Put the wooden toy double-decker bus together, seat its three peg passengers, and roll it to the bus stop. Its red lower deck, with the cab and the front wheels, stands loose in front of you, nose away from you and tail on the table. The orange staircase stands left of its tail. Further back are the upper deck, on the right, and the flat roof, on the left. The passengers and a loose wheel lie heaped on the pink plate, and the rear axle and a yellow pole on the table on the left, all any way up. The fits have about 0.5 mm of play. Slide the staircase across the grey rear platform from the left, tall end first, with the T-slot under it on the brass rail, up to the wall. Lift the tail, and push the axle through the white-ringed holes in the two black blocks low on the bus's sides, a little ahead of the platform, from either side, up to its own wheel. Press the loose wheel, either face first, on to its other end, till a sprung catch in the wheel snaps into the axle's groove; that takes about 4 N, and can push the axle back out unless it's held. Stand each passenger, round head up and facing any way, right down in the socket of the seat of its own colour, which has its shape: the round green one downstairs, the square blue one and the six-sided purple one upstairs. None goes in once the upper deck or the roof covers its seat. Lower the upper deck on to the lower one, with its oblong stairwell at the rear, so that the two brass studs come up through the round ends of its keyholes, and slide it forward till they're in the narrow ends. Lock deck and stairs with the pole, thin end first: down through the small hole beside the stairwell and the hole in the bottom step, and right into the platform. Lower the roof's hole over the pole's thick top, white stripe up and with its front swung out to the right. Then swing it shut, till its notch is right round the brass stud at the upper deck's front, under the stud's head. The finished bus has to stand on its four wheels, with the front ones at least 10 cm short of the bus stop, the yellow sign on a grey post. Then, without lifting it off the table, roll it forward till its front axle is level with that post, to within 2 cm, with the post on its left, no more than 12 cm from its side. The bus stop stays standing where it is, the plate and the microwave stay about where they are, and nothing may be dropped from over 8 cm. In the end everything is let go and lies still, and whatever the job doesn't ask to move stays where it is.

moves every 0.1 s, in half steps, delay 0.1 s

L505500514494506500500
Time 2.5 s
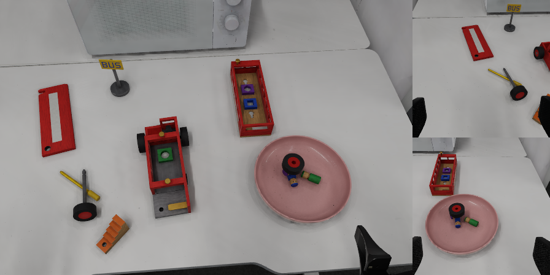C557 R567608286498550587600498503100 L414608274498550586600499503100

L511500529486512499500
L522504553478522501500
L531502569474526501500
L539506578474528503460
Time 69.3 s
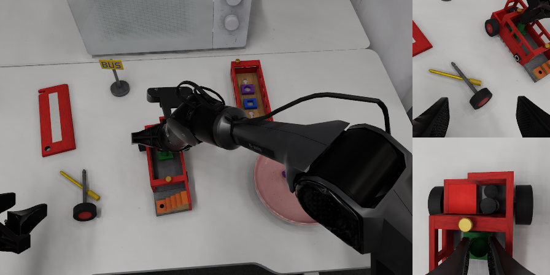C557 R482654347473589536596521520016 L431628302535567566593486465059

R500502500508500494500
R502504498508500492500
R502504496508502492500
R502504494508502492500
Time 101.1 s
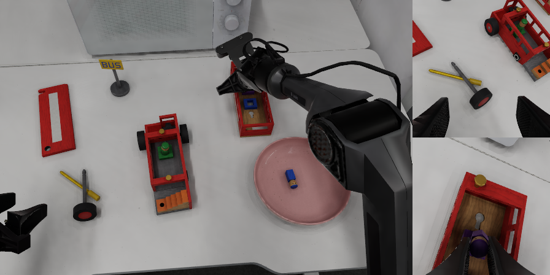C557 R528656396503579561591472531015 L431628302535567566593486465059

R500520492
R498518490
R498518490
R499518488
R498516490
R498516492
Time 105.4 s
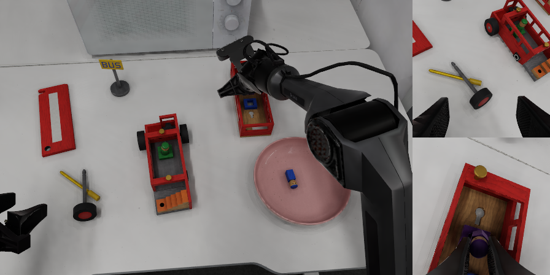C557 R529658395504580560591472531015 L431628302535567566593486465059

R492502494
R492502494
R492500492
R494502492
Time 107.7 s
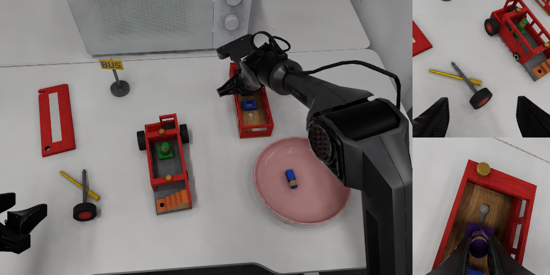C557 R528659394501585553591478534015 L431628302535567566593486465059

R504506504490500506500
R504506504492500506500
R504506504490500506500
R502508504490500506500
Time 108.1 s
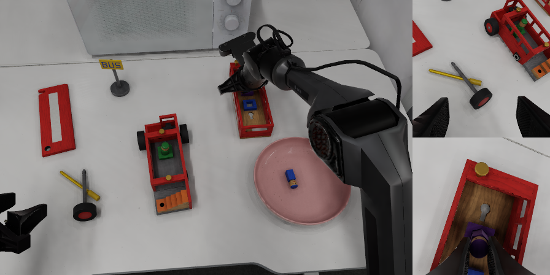C557 R529659394499587549592482535015 L431628302535567566593486465059

R502508504488500503500
R504508504488500505500
R504508504488500505500
R504506504488500505500
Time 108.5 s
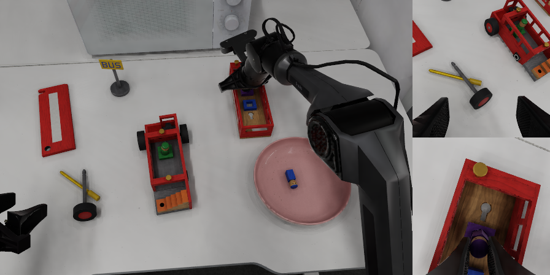C557 R529659394497590544592486536015 L431628302535567566593486465059

R504508504486500505500
R504508504486500505500
R504508504486498505500
R504506504486498507500
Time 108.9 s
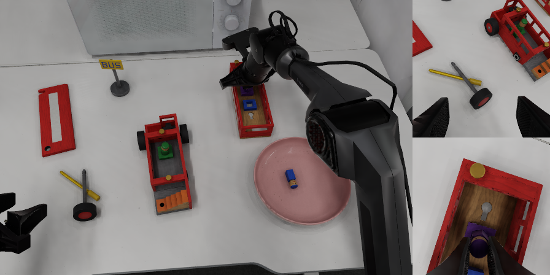C557 R529660395494592538593491536015 L431628302535567566593486465059

R502506504490498506500
R502506502494500504500
R502504502
R502504502
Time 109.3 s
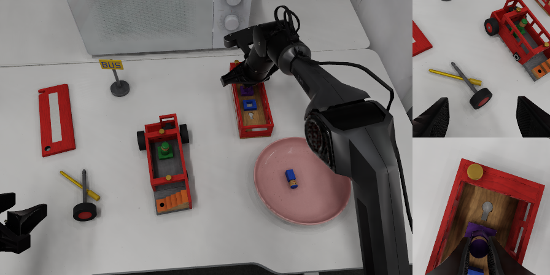C557 R529660395492594534593494537015 L431628302535567566593486465059

R502504502
R502504502
hold
hold
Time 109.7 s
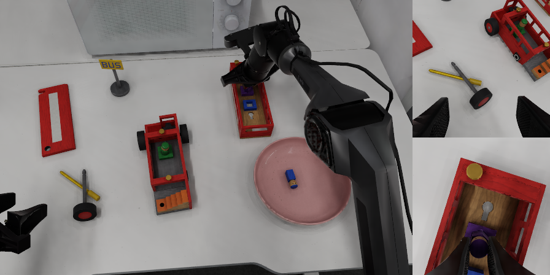C557 R529660395492594533593495537015 L431628302535567566593486465059

hold
hold
R500500500498500502500
R500500500496498502500
R500502502494498504500
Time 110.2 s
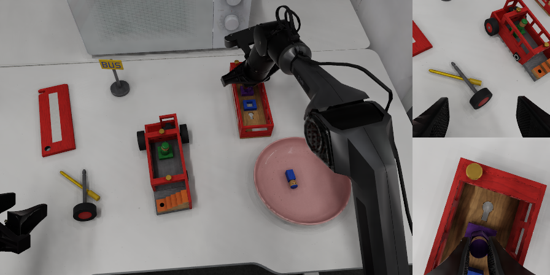C557 R529660395491594532593496537015 L431628302535567566593486465059

R500502502492498504500
R500502500494498504500
hold
R500502500500500500514
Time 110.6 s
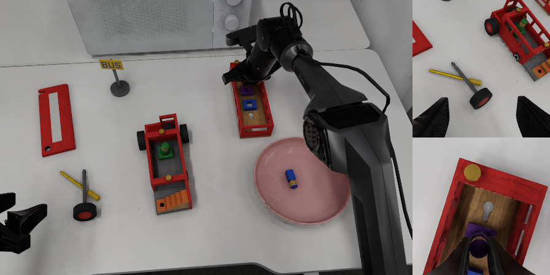C557 R529661396489595529593499538015 L431628302535567566593486465059

R500502500500500500507
hold
hold
hold
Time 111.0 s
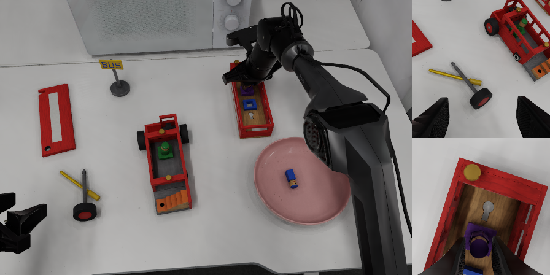C557 R529661396489595529593499538023 L431628302535567566593486465059

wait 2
R500476498
R500454498
R494434494504500502500
R488420489510500506500
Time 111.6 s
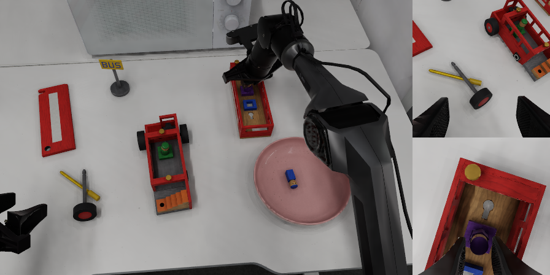C557 R530659395489595528592499538023 L431628302535567566593486465059

R485430469517500513507
R482448451523500519507
R489466435527504519500
R495478428527506517500
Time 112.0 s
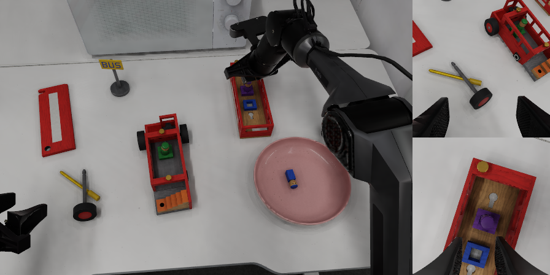C557 R529650389484592535593502537029 L431628302535567566593486465059

R497480440523504513500
R503482440522504511500
R511486434520506509500
R515488429520508509500
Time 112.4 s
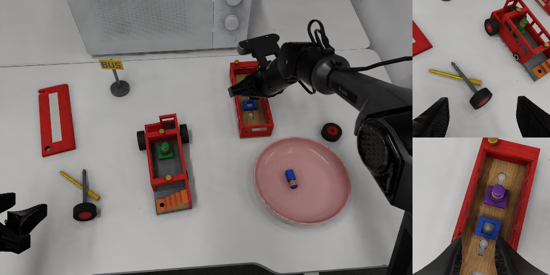C557 R530648377479587545594505534029 L431628302535567566593486465059

R521492427520508507500
R523496427520508505500
R525498431518508503500
R529500431516510501500
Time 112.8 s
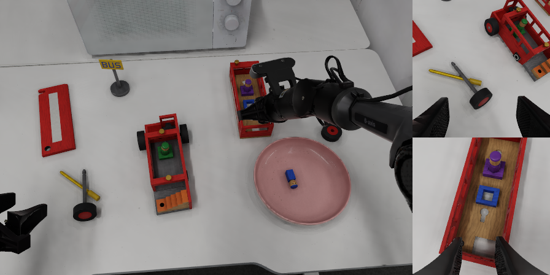C557 R535649364479582553595505530029 L431628302535567566593486465059

R533502429516510501500
R533504431516510501500
R535506431516510501500
R535508431516510501500
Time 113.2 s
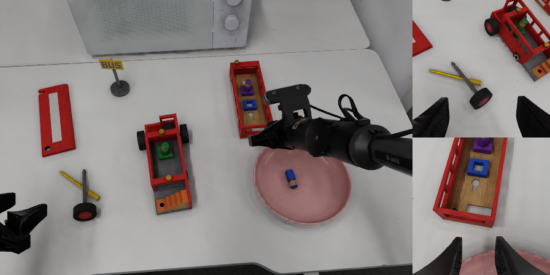C557 R541650352483579559597502525029 L431628302535567566593486465059

R535508431516508501500
R533510435514508499500
R531510443514506499500
R526510453512506497500
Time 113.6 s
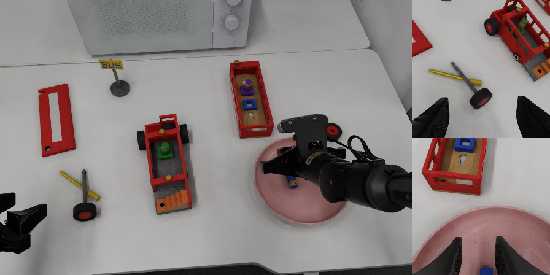C557 R547653340487575565598500520029 L431628302535567566593486465059

R522508461510506498500
R513500477508502498500
R507506488506500500500
R500512496
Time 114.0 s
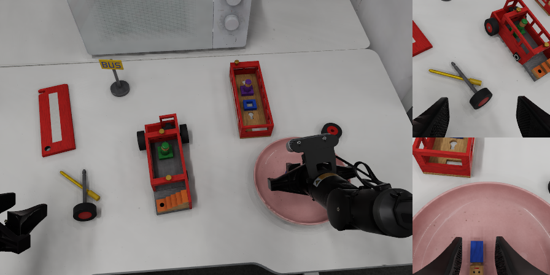C557 R550655334490573568599498517029 L431628302535567566593486465059

R496518498
R498522496
R498522494
R498520494
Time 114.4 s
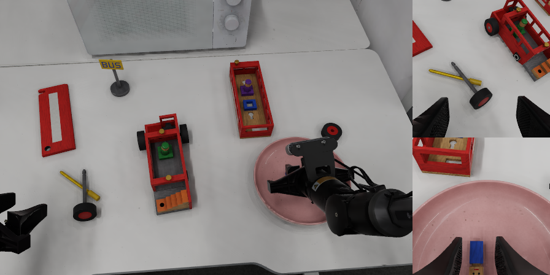C557 R550657334490571569599498517029 L431628302535567566593486465059

R498520494
R498518494
R498512494
R498506494
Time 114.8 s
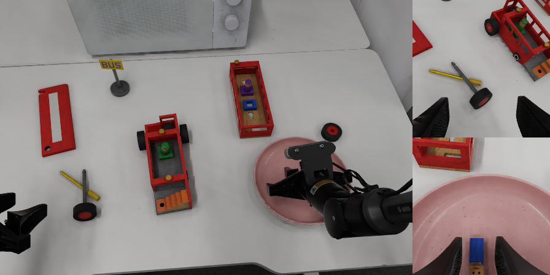C557 R550660334490571569599498517029 L431628302535567566593486465059

R498504494
R498504494
R498504494
R498504496
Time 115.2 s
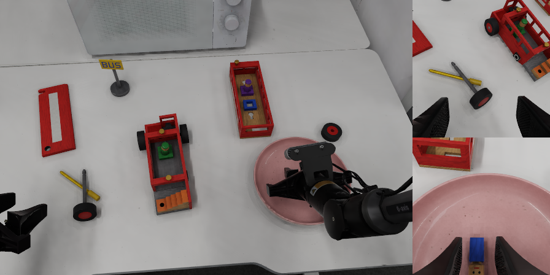C557 R550660334490571569599498517029 L431628302535567566593486465059

R498502498
hold
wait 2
R498512500502500502500
R498520500
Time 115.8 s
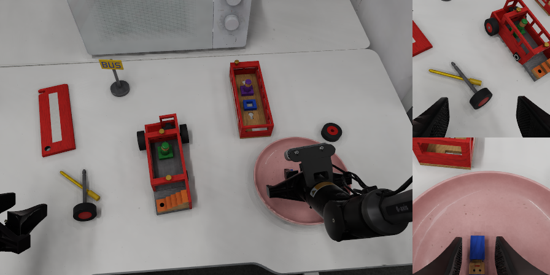C557 R550661333489571569598498517029 L431628302535567566593486465059

R498522502504500502500
R498514502
R498510504
R500512502
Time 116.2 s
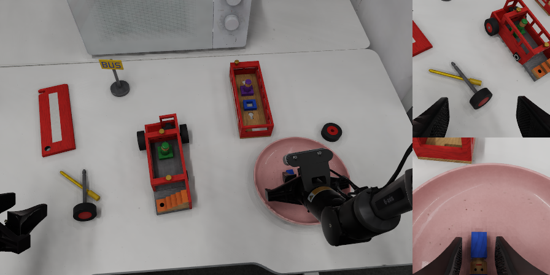C557 R550664333489570570598499517029 L431628302535567566593486465059

R500516502
R500516502
R500510502
R500506500
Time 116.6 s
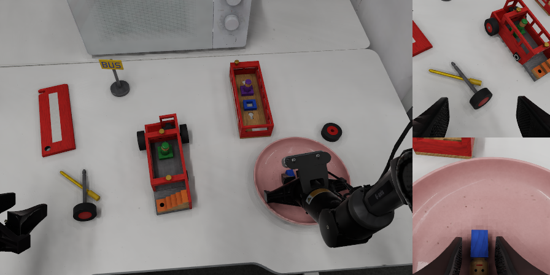C557 R550667334489570570598499517029 L431628302535567566593486465059

R500506500
R502504500
hold
hold
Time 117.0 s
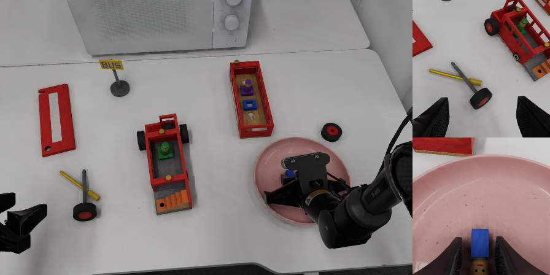C557 R550667334488570570598499518029 L431628302535567566593486465059

hold
R502500500500502500481
R502500500500502500481
R502500500500502500490
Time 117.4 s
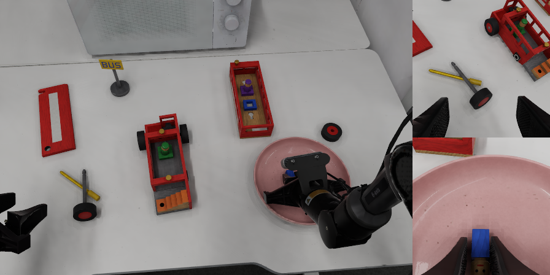C557 R550667334488570570598499518017 L431628302535567566593486465059

R502500500500502500495
R500500500500500500495
R500500500500500500495
R500500500500500500505
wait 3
R500480500
R500458500
R500432498504500500500
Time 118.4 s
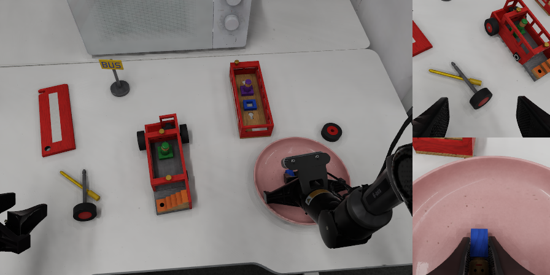C557 R550666334488570570598499517015 L431628302535567566593486465059

R500416500508500500500
R492426500504488496500
R482440495500476490500
R480466495493468482500
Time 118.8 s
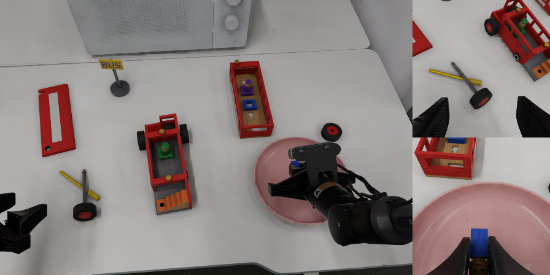C557 R550655333487568572598499518015 L431628302535567566593486465059

R484486497489464475500
R494498498487464469500
R500500496485466467500
R508500496486466465500
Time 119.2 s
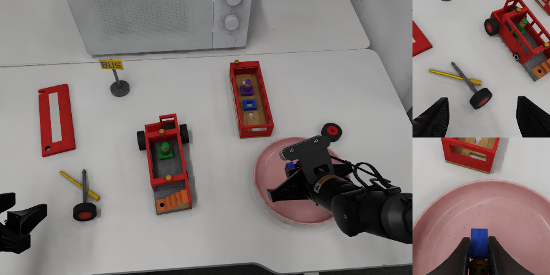C557 R548654331483576563593490536015 L431628302535567566593486465059

R514500497486468465500
R520500497486468465500
R524498497486468465500
R530496495484468465500
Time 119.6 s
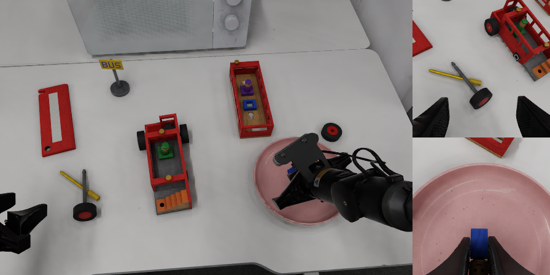C557 R550656329487584552583480553015 L431628302535567566593486465059

R536496496484470463500
R540494494482470463500
R544492494482474463500
R552490494482474461500
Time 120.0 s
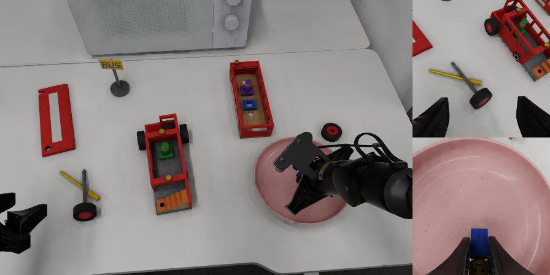C557 R555656327496591542568472568015 L431628302535567566593486465059

R558488493480474461500
R564486493480476459500
R566484493478478459500
R570480493478482457500
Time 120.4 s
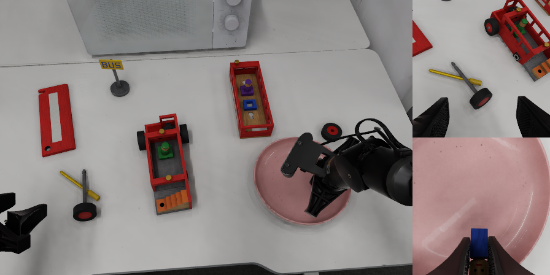C557 R564655325511594531550468580015 L431628302535567566593486465059

R574474495478482457500
R580470496476484457500
R582466494476486457500
R582464494476488457500
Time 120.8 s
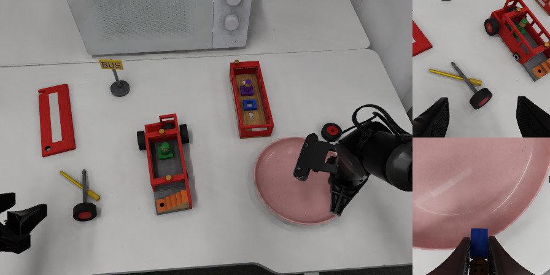C557 R573652325526594522538469587015 L431628302535567566593486465059

R584460492476490455500
R584458494474492455500
R584454494474496455500
R582458494472498457500
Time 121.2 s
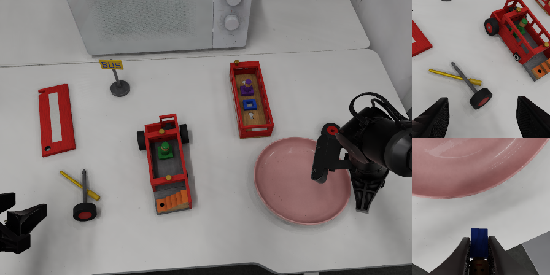C557 R585648323546588512526474593015 L431628302535567566593486465059

R578460493470500457500
R568490497468504463500
R560518499467506467500
R540546498473508477500
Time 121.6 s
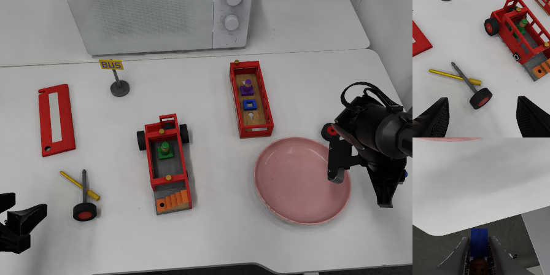C557 R596646322562578498521485597015 L431628302535567566593486465059

R524552499481508485500
R514548499488508489500
R510538502492506492500
R510520506498504494500
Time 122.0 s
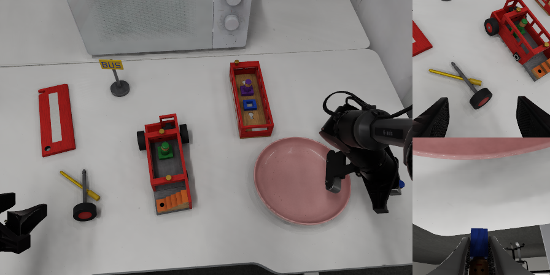C557 R599657320567572485524497597015 L431628302535567566593486465059

R508514508500504496500
R508514506500502496500
R508514506498502496500
R510512504
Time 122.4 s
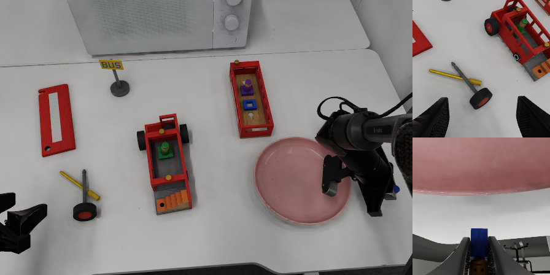C557 R599661320567572483526498597015 L431628302535567566593486465059

R510508504
R510508504498502494500
R508508504498502494500
R508506504
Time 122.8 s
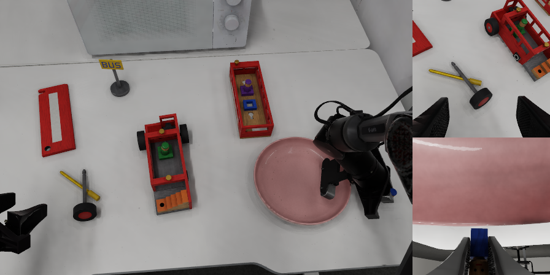C557 R599664320567572482526499596015 L431628302535567566593486465059

R508498506
R508494508
R508492508
R508492506
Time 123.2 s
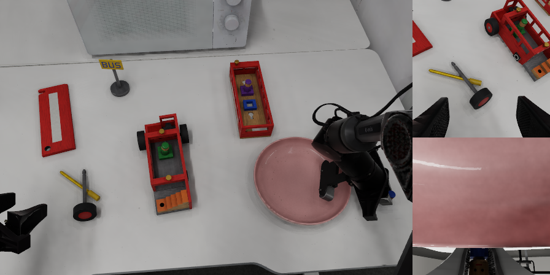C557 R599665320567571481527500596015 L431628302535567566593486465059

R508490508
R508490506
R508492506
R506492502
R504494500
